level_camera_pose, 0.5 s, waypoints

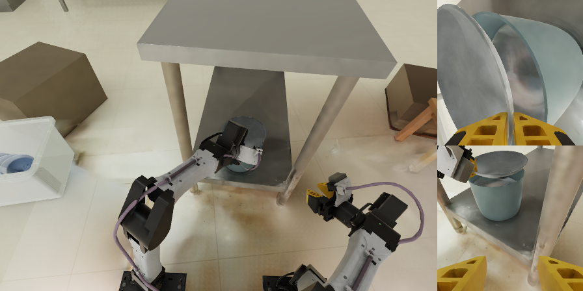R 301 619 312, -45 34 83, 88 2 47, 39. L 78 667 510, 34 70 63, -21 71 -67, 3. Camera 1036, 0 79 62, 100 0 0
R575655328455534583588502547039 L520667377534570563479571433003

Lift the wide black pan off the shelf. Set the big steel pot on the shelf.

R575655328455534583588502547040 L518672376532573560477568430000
